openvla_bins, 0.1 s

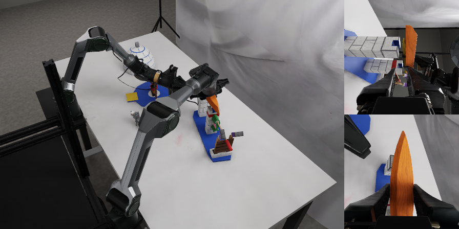R 154 -85 1292, 15 22 96, 92 -38 -6, 41. L 67 -114 1346, 92 35 -20, 11 -69 -71, 21. Camera 1009, 0 -73 -69

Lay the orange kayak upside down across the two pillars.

128 128 128 128 128 128 75 128 128 128 128 128 128 56
